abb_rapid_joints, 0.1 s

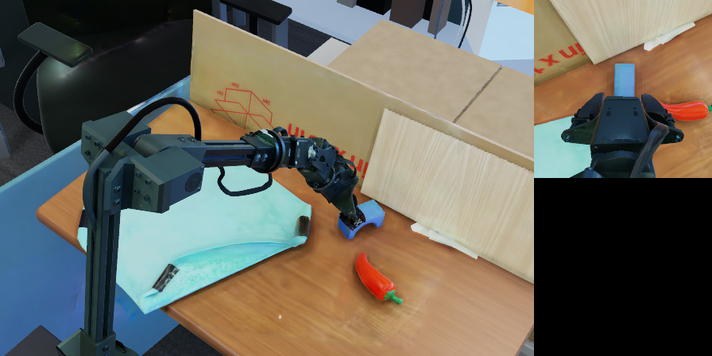R joints -3 14 20 -22 27 37, 388 -50 56, 47 -18 -86, -39 -92 -2, 46. Camera -153 -349 732, 54 44 -71, 63 -78 0
MoveAbsJ [-3.2,13.8,20.2,-22.2,27.2,37.2], vmax, fine, tool0;
g_MoveTo 46.5;

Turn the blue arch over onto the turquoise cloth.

MoveAbsJ [-3.3,14.5,20.7,-22.8,27.1,37.6], vmax, fine, tool0;
